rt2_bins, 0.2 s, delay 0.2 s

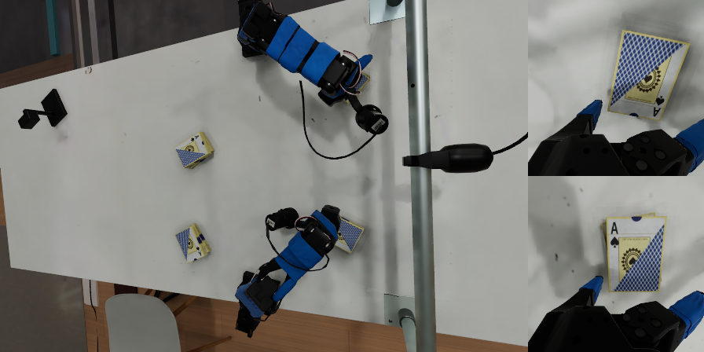R -197 -170 57, 7 -6 -100, -69 -72 -1, 85. L -181 109 37, -3 -4 -100, 23 97 -5, 88. Camera -251 -32 645, 36 7 -93, -93 -1 -36

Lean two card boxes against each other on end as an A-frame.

0 126 128 122 130 130 129 65 130 129 121 127 129 127 58
